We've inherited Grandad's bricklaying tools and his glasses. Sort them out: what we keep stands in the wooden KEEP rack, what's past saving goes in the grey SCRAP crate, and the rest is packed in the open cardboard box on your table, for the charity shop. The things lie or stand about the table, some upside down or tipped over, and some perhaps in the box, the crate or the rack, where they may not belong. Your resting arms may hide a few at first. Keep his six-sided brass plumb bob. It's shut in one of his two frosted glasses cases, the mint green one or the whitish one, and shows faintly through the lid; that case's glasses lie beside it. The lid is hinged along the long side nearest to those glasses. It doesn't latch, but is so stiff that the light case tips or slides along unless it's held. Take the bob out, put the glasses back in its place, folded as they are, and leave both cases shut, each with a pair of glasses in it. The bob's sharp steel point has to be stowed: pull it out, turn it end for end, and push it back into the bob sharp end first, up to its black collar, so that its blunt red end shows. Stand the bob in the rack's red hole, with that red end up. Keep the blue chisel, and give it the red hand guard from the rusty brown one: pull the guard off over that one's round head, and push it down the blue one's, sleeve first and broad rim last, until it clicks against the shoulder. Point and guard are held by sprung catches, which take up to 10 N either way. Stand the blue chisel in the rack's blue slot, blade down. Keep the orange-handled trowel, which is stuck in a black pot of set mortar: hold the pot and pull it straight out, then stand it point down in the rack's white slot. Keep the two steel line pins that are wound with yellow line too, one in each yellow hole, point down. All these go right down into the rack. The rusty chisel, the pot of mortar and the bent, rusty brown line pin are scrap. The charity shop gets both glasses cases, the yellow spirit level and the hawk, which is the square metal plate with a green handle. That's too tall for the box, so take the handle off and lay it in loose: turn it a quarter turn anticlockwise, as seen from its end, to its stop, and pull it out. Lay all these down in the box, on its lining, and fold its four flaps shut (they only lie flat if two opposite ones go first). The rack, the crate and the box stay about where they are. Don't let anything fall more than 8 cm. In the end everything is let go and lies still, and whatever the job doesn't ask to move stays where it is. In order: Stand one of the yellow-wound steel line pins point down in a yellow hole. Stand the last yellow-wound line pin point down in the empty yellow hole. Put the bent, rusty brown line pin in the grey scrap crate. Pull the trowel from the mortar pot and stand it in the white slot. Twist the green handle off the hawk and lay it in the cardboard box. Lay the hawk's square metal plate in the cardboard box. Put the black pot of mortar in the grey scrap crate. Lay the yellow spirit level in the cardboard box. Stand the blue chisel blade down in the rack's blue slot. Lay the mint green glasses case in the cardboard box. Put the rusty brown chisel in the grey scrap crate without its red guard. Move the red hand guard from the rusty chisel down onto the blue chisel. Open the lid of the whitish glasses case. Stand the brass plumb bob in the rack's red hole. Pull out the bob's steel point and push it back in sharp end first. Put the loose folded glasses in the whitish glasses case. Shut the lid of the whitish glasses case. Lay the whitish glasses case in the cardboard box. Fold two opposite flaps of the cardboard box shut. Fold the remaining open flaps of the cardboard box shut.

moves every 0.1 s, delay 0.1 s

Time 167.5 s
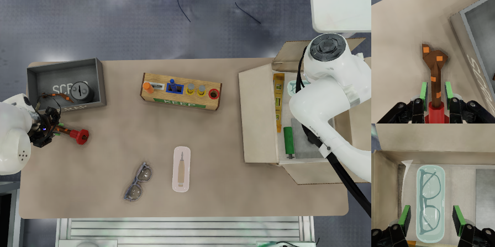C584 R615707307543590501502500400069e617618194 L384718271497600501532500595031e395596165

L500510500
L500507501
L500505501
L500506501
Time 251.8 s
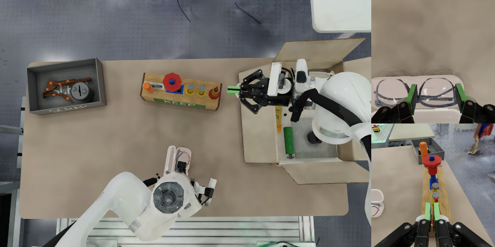C584 R531675293408536516520510597000e601603176 L495722224506600500482501402073e415596157

R493515480491507499500 L500482500499500500490
R495509485492506499500 L498480502499500497489
R494508482489508500500 L497475504498500493500
R492512478490507498500 L495470503499500493500
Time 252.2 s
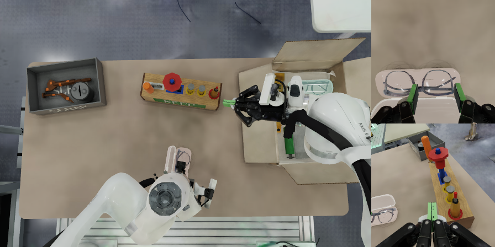C584 R529680285410540519530523593000e599599168 L495713225508600499483501402061e412595154

R491511476489508498500 L490477503497500490500
R492513475486510498500 L490484508497500486500
R494511481491507499500 L491491508498500489500
R492510481491507499500 L492495505498500490500
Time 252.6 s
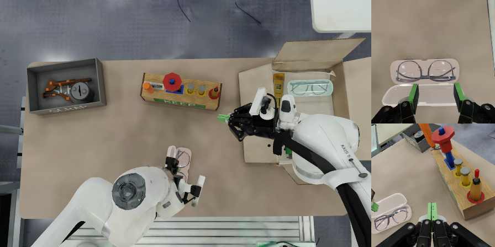C584 R525686275414547522541537583000e597597160 L491704228523597496483500401060e405593148

R493513479487509499500 L495498505497500486500
R494513480491506498500 L491499509498500488500
R492508480491507498500 L490499506498500489500
R493512478487510499500 L495499507498500486500
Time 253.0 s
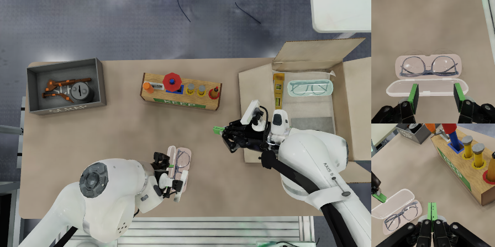C584 R523691267418552523550548572000e596595154 L487702230538592494483500401060e401593146

R493513480491506498500 L492501508498500489500
R491509480491507498500 L491503506498500489500
R493512479486510499500 L494500507498500486500
R494513480491506498500 L491503508498500488500
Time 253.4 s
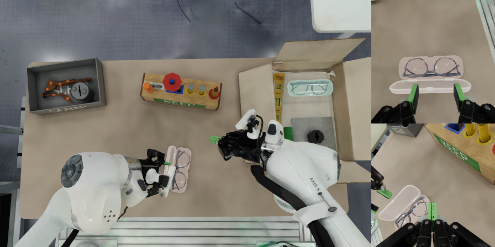C584 R520696258422558523559558556000e595594149 L484702233554584491483500401060e400593147

R492509480491506498500 L491508507498500490500
R493512478487510499500 L494510509498500487500
R493513479491506498500 L491511509498500489500
R493509481491507498500 L497504504499500496500
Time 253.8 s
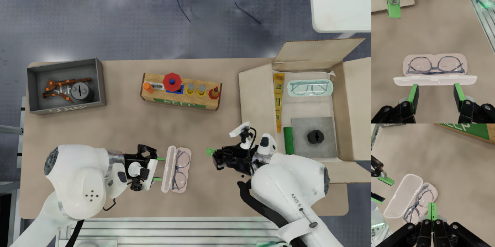C584 R516703247427565521567563539000e594594145 L478707236569572488483500401060e400593150

R493511479486510499500 L505497501
R494513480490506498500
R492510480491506498500 L499502501
R492513478487509499500
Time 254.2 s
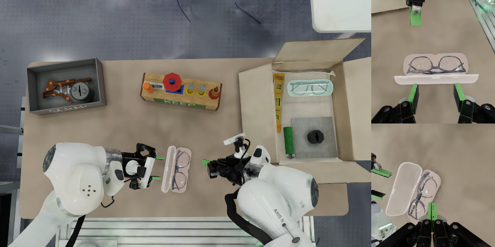C584 R514707240430569519571567520000e593594142 L479706236569572488483500401060e400593151

R493513480491506498500
R493510484492506498500
R493510484489508499500
R492514480490506498500
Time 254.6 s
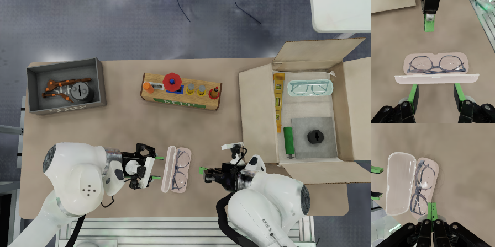C584 R512712233433573515574567504000e592594142 L479706236569572489484500401060e400593151

R491511488494504498500
R493511494495503499500
R493511497496503500500
R493508498497502500500
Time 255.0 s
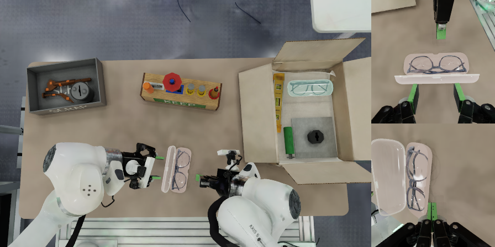C584 R509717227436576512576565494000e591594143 L479706236569572489484500401060e400593152

R494505497498502500500
R495505498498502500500
R495506498498502500500
R494507498498501500500
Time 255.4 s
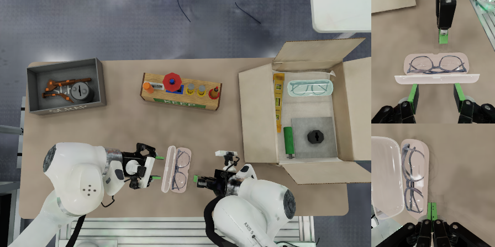C584 R507720226436576511576565489000e590595146 L479706236569572489484500401060e400593152

R495505499498501500500
R496502500
R498500500
hold
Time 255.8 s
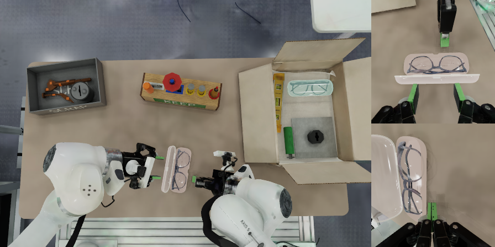C584 R506721225436577510576564488000e589595148 L479706236569572489484500401060e400593152

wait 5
R494504501 L503502499
R488508501500501500500 L506505498
R491507501 L508507498
R497503501 L508507498
R501498500 L511501498501500505500
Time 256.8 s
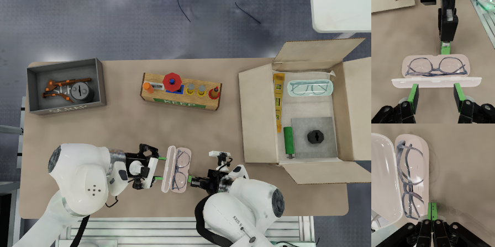C584 R503723226437577511576564486000e588596151 L482708235569572489484500401060e402593152

R501498499 L515497497502500511500
R500498499 L518498496503500514500
R500498499 L516499496502500513500
L513502496501500512500
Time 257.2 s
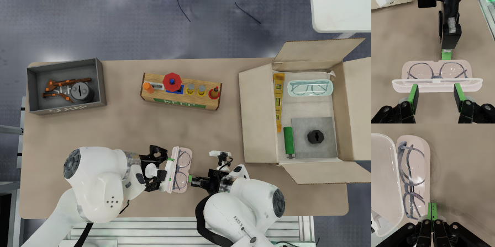C584 R503723226437577511575564487000e588596151 L488707235558581491483501401060e404593152

L515503497502500513500
L516506497503499514500
L514507498502499514500
L512510499502500514500
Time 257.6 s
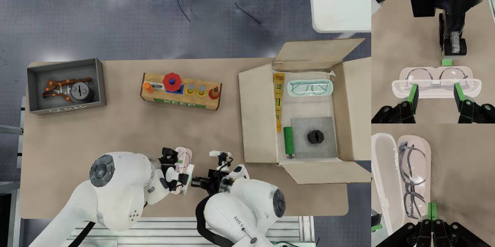C584 R503723225436576511575564487000e588596151 L495709233542590493483500401060e408594153

L509512499502500514500
L505508499502499510500
L502506500501500505500
L500507500500500503500
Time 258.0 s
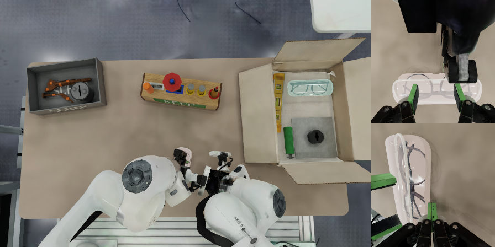C584 R503723225436576511575564487000e588596151 L499713233527596496483501401060e413596157

L502509499500500503500
L503507500
L502505500
L502506500
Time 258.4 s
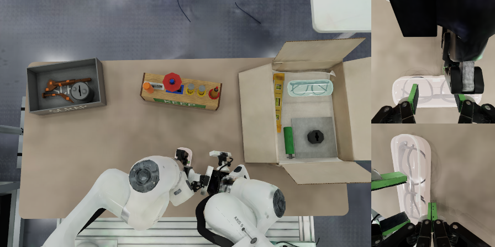C584 R503723225436576511575564487000e588596151 L500716232525597496483500401060e415596158

L503507499
L502505499
L500503499
L500503499
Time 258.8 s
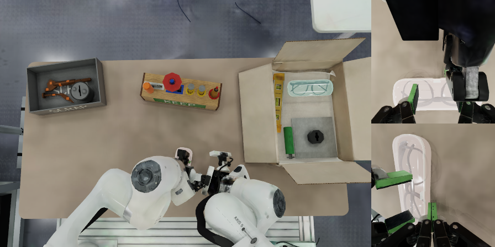C584 R503723225436576511575564487000e588596151 L501717233525597496483500401060e416596159

L500503499
L500503499
L500503499
L500503499
L500503499
L500503499
L500503499
L500503499
L500503499
L500503499
L500503499
R505495499 L491491500500497501500
R509489498 L483478500500494501500
R510489498 L481475500500495501500
R509489498 L476480500500492500500
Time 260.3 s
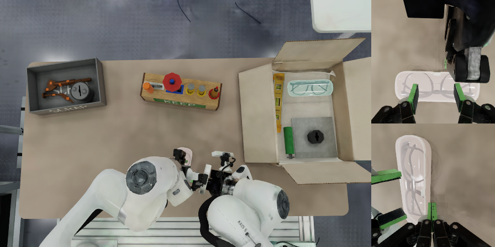C584 R505719225436576511575565487000e590595146 L496710233525597497489500401060e412595155

R510490498 L471489502500487500500
R509490499 L473491502501490501500
R501493501499500494540 L473487499501490501500
R493496505497500488540 L472487500500487500500
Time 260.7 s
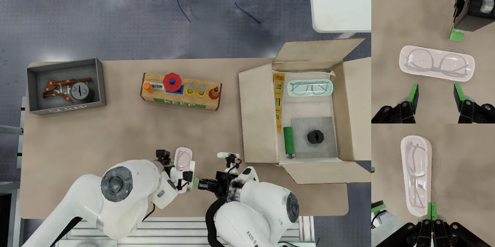C584 R508716224437577511576564487001e591594141 L487707233525597501504500400060e405593149

R491495506498500489540 L472489501501490500500
R493496507498500489540 L472488500501489500500
R495497508498500487540 L472488500500486501500
R492496507498500489540 L474489502500490501500
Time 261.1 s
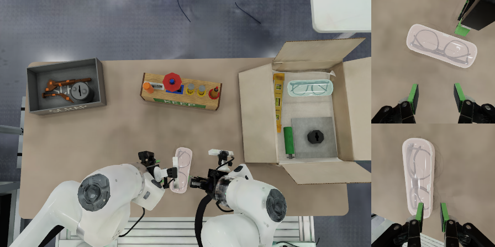C584 R505714226451587508586550486034e590594141 L476703234525597505522500402060e398593142

R492495506498501490540 L473488499500490500500
R493496507497500488531 L471488501500487500500
R491495507498500489522 L472489501501490501500
R492495507498500491513 L474489499501490501500
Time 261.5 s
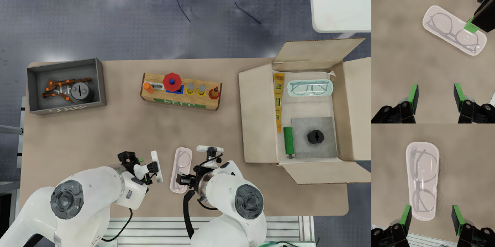C584 R502711228466594506593534485071e589595145 L465698235524597510538500407060e393593134

R494497506498500490500 L477491500500489500500
R491495505498500490500 L475490501501490500500
R494497505498500494500 L484493498500494501500
R494498506498500492500 L494497498
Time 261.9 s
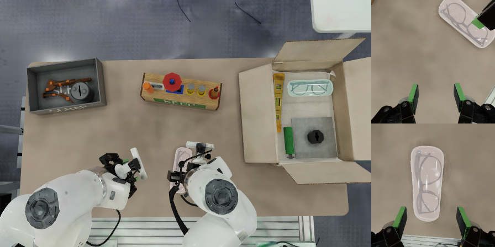C584 R500709230479598504596521484080e588596151 L456694235522597513550500414060e389594127

R491496506498500489500
R489495507498500490500
R493502506498500494500
R496506504499500496500
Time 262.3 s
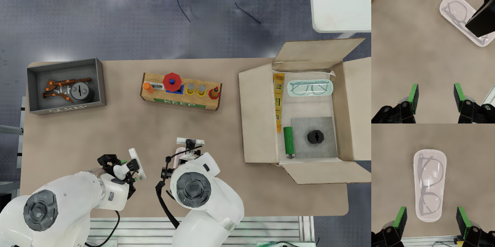C584 R497708232493600501598507484080e586598160 L455694235522597513551500414060e389594126

R495507502499500497500
R495506503499500497500
R496506503499500497500
R495506502499500497500
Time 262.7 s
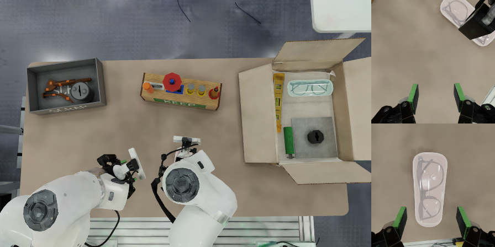C584 R496711233499600500599501484080e585600165 L455694235521597513551500414060e389594126

R497503502
R498501502
hold
hold
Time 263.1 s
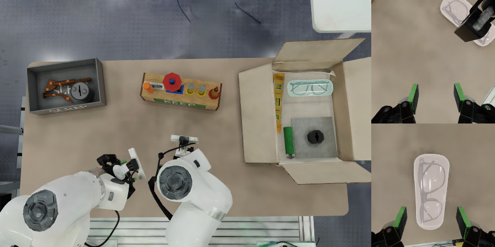C584 R496712233500600500599500484080e584601167 L455694235521597513551500414060e389594126

hold
hold
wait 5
R500509499
R500517499
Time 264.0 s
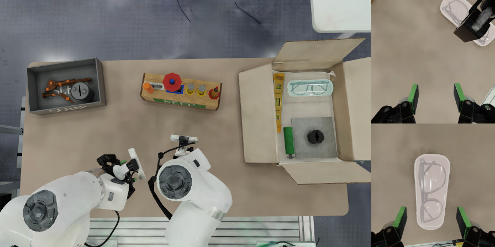C584 R495712233500600500599500484080e584601168 L455694235521597513551500414060e389594126

R500517499500501500500
R500512501
R501508500
R501510500
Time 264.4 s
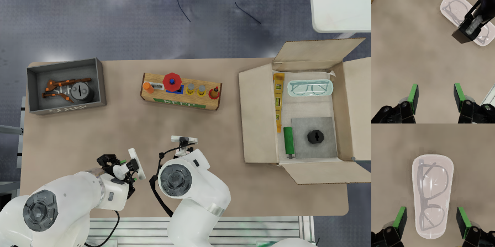C584 R495718233500600499599500483080e584603170 L455694235521597513551500414060e389594126

R501508501
R500505501
R500505500
R500508500
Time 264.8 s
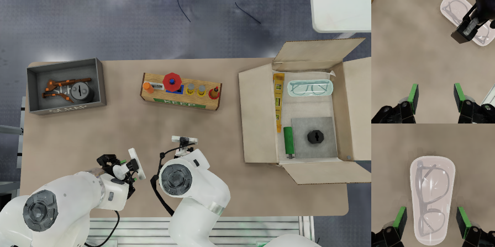C584 R495721233500600499599500483080e583603172 L455694235521597513551500414060e389594126

R501509501
R501506501
R501502501500500500460
R501500500500500500460
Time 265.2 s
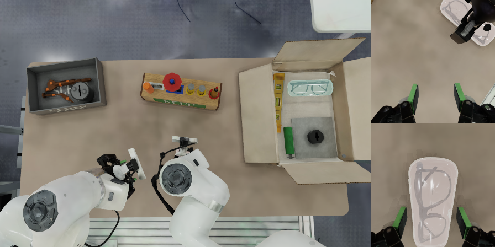C584 R495724233500600499599500483078e583604173 L455694235521597513551500414060e389594126

R501500500500500500460
R500500500500500500460
R500500500500500500460
R500500500500500500460
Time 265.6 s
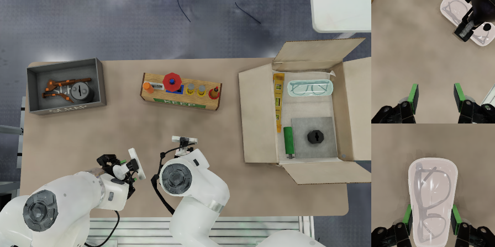C584 R495724233500600499599500483060e583604173 L455694235521597513551500414060e389594126

R500500500500500500460
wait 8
R507479503500504500490
R514459506500507500490
R528449511500511499490
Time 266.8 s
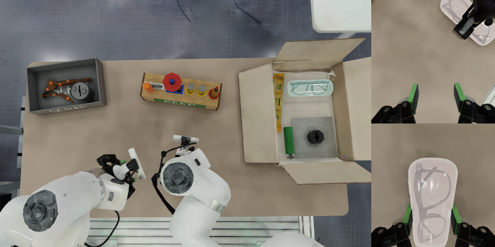C584 R498716235499600500597501478060e584602169 L455694235521597513551500414060e389594126

R535459512499513499490
R540470517499514500490
R541470518500514500490
R535475513500512500490
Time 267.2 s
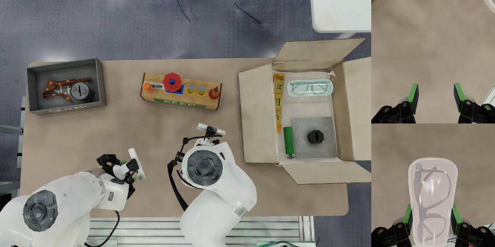C584 R511702241500600499592500460060e588597159 L455694235521597513551500414060e389594126

R530482510500510500490
R528488511500509500490
R519492507500505500490
R519492506500505500490
